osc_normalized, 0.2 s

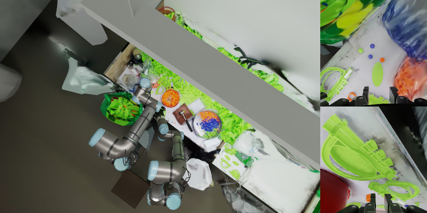R 552 305 37, 46 58 -67, -78 63 0, 17. L 616 433 123, 2 -1 -100, 75 67 1, 35. Camera 454 199 1499, 7 5 -100, 57 -82 0

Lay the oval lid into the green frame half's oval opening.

[-0.001, -0.004, -0.005, 0.000, 0.000, 0.000, 0.62, 0.005, -0.001, -0.139, 0.003, 0.007, -0.001, 0.21]
